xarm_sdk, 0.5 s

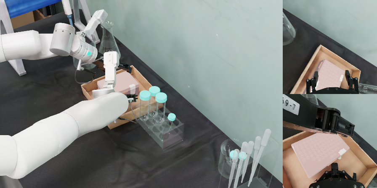R 688 -3 35, 62 50 -61, 72 -66 20, 0. L 713 66 94, 69 -10 -71, 35 -82 45, 70. Camera 80 -895 1035, 44 59 -67, 80 -60 0
right.set_servo_cartesian([688.2, -3.2, 34.9, 161.9, -50.2, 61.7])
right.set_gripper_position(0)
left.set_servo_cartesian([712.9, 66.1, 93.7, 147.8, -32.5, 41.4])
left.set_gripper_position(850)

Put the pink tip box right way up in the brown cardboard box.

right.set_servo_cartesian([690.2, 18.1, 33.2, 154.4, -49.1, 66.1])
left.set_servo_cartesian([668.5, 99.9, 95.3, 163.4, -36.8, 18.1])
